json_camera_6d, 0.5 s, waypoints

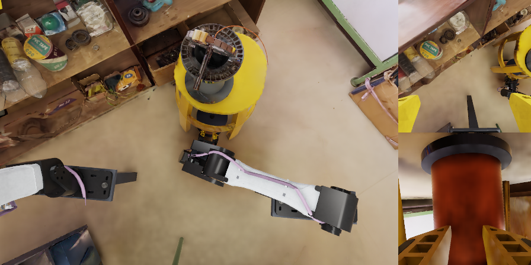R 45 5 955, 19 -77 61, -97 -24 0, 33. L -346 -196 297, 4 -26 97, 100 7 -2, 94. Camera 1041, 0 -18 -98
{"right": {"position": [0.045, 0.005, 0.955], "rotation": [-0.144, 0.591, 0.794, -0.971, -0.238, 0.000], "gripper": 0.033}, "left": {"position": [-0.346, -0.196, 0.297], "rotation": [0.059, -0.964, -0.258, 0.997, 0.068, -0.025], "gripper": 0.094}}

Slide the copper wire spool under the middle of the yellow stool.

{"right": {"position": [0.035, -0.017, 0.946], "rotation": [-0.174, 0.533, 0.828, -0.962, -0.272, -0.027], "gripper": 0.033}, "left": {"position": [-0.346, -0.196, 0.297], "rotation": [0.059, -0.964, -0.258, 0.997, 0.068, -0.025], "gripper": 0.094}}
